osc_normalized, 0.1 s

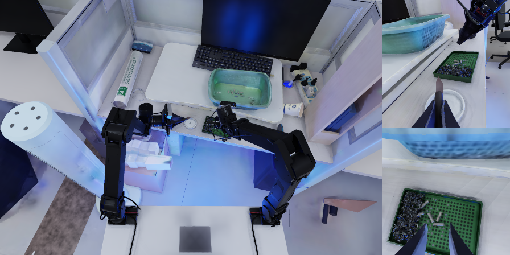R 407 -136 15, 64 2 -77, -7 -99 -8, 25. L 435 56 -9, 14 -98 -9, -99 -14 -7, 11. Camera -134 29 873, 51 -2 -86, 0 -100 2

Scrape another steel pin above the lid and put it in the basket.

[-0.006, 0.008, -0.027, -0.006, 0.014, 0.004, 0.44, 0.000, 0.000, 0.000, 0.000, 0.000, 0.000, 1.00]
